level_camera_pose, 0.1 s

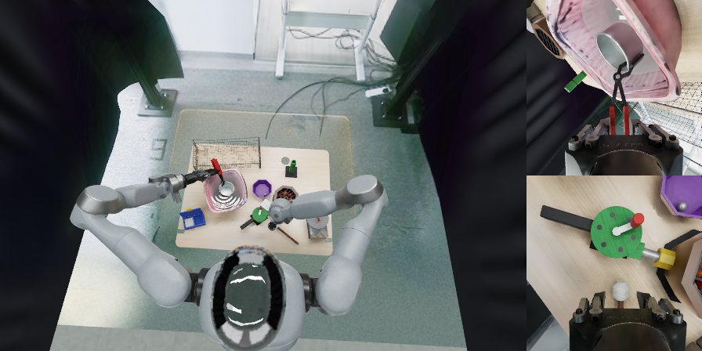R 70 1379 287, -2 100 2, 61 0 79, 48. L -221 1250 525, 77 44 47, -64 61 47, 28. Camera 1427, 1 93 37, 100 -1 0
R517845322498600502561500579048 L445812381577544547436561547028

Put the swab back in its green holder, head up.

R518848321498600502563500578049 L445812381577544547436561547000
